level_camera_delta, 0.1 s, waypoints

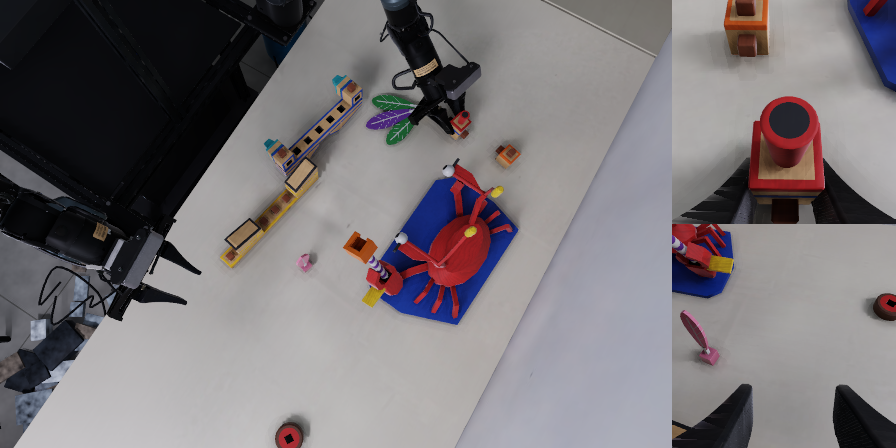R -234 744 66, 71 63 -33, -41 -2 -91, 42. L 248 937 419, 53 64 -55, -72 -1 -69, 31. Camera 964, 0 98 21, 100 0 0

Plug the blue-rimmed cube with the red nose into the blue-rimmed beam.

R502493500499499498499 L499490500500501500469
